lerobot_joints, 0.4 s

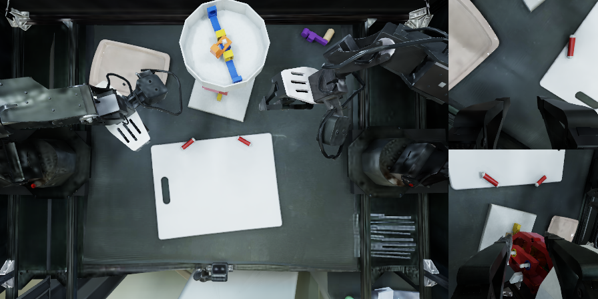R joints -36 -12 24 35 61 -147, 120 -111 217, -23 53 -82, -10 82 56, 37. L joints 19 -10 31 1 67 -21, 92 207 129, 0 1 -100, -79 -62 -1, 35. Camera 15 -8 701, 3 -1 -100, 0 -100 1
{"right_j1.pos": -35.7, "right_j2.pos": -11.9, "right_j3.pos": 23.8, "right_j4.pos": 34.7, "right_j5.pos": 61.1, "right_j6.pos": -146.9, "right_grip.pos": 60, "left_j1.pos": 18.7, "left_j2.pos": -9.9, "left_j3.pos": 31.2, "left_j4.pos": 1.2, "left_j5.pos": 67.4, "left_j6.pos": -21.1, "left_grip.pos": 57}

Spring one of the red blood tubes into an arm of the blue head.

{"right_j1.pos": -27.9, "right_j2.pos": -10.4, "right_j3.pos": 26.1, "right_j4.pos": 26.5, "right_j5.pos": 55.8, "right_j6.pos": -149.0, "right_grip.pos": 51, "left_j1.pos": 18.5, "left_j2.pos": 0.8, "left_j3.pos": 29.0, "left_j4.pos": -0.9, "left_j5.pos": 63.7, "left_j6.pos": -17.7, "left_grip.pos": 59}
